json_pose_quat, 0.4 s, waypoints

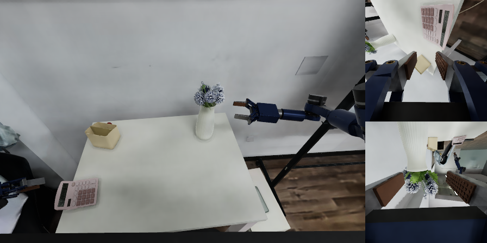R 592 -235 233, 15 99 1, -99 15 0, 75. L 290 515 155, 55 -51 -65, -10 74 -67, 36. Base. Camera 23 -1 760, 69 -1 -73, -1 -100 0
{"right": {"position": [0.592, -0.235, 0.233], "rotation": [0.537, -0.462, 0.533, 0.463], "gripper": 0.075}, "left": {"position": [0.290, 0.515, 0.155], "rotation": [0.255, -0.149, 0.897, -0.329], "gripper": 0.036}, "base": [0.000, 0.000, 0.000]}

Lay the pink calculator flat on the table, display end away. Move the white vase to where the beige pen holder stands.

{"right": {"position": [0.627, -0.190, 0.187], "rotation": [0.538, -0.462, 0.533, 0.461]}, "left": {"position": [0.253, 0.529, 0.081], "rotation": [0.242, -0.180, 0.891, -0.339], "gripper": 0.037}}
